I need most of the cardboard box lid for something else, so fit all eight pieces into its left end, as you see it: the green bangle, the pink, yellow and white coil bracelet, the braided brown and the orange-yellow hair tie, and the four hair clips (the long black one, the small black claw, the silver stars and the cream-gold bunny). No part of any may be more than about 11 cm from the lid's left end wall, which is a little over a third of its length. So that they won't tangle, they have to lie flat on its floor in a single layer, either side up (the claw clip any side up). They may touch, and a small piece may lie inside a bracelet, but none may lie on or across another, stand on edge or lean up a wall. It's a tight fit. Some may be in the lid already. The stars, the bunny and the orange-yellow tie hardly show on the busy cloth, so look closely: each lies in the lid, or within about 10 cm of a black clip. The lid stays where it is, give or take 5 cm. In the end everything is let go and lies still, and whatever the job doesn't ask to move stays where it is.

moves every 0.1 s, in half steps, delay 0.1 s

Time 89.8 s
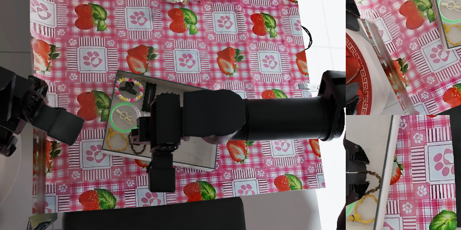C572 R532711282500600501400500498002e612615275 L466693285500600500462500407083e427579227

R501510496498502499514
R499504497498502499511
R498500499500500500508
hold
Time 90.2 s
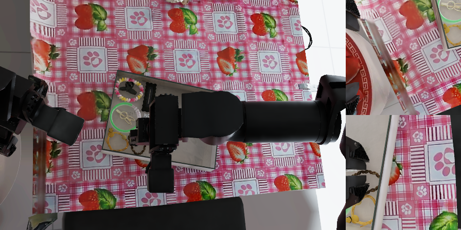C572 R532712282500600500400500498010e612617274 L466693285500600500462500407083e427579227

hold
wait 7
R501490498
R500480500
R502442501
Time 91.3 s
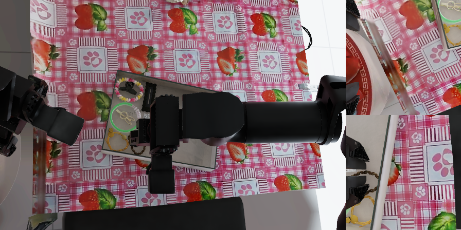C572 R532712281500600500400500498011e613616274 L466693285500600500462500407083e427579227

R501408506
R507422507501500503513
R517450507501500503513
R534474503500500500525
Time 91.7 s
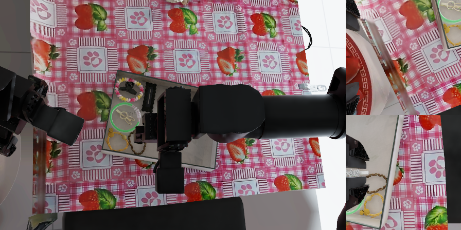C572 R534699281500600500400500498017e618614276 L466693285500600500462500407083e427579227

R534480506500500500519
R537484506500500500528
R537484506500500500520
R534486503500500500528
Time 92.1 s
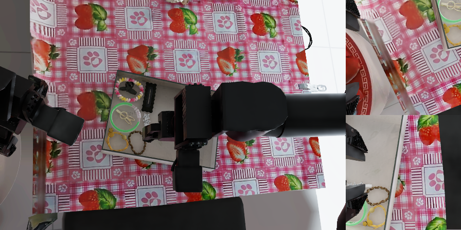C572 R542696281500600500400500498044e625612276 L466693285500600500462500407083e427579227

R528486505502500501520
R524488504502500501513
R511492505502500501505
R508494506500498500516
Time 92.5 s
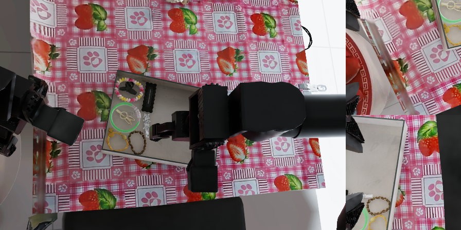C572 R548694281500600500400500499068e632610276 L466693285500600500462500407083e427579227

R511492505500498500515
R513492506500500500512
R511492505502500501506
R512492503
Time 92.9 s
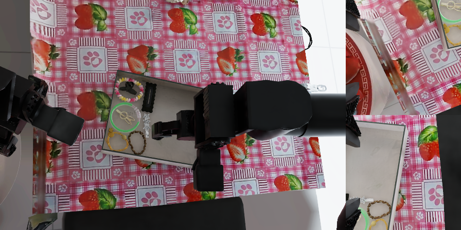C572 R551693282501600500400501498083e634609276 L466693285500600500462500407083e427579227

R511492505
R504494505
R498496506
R497496505
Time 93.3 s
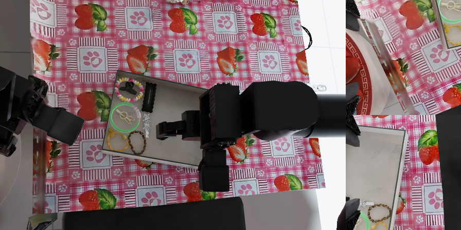C572 R552693282500600500400500498083e636609275 L466693285500600500462500407083e427579227

R497496505
R497496505
R497498505
R498498503
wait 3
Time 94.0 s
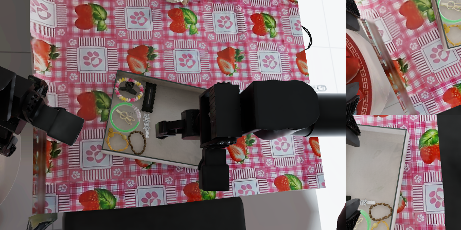C572 R552692282500600501400500498083e636609276 L466693285500600500462500407083e427579227

hold
hold
hold
hold
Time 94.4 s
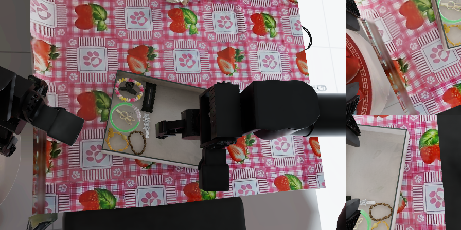C572 R552692282500600501400500498083e636609276 L466693285500600500462500407083e427579227

hold
hold
hold
hold
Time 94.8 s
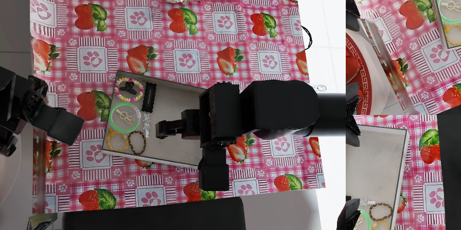C572 R552692282500600501400500498083e636609276 L466693285500600500462500407083e427579227

hold
hold
hold
hold
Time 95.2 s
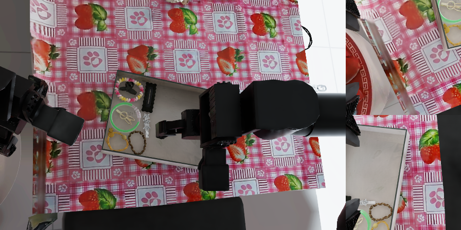C572 R552692282500600501400500498083e636609276 L466693285500600500462500407083e427579227

done
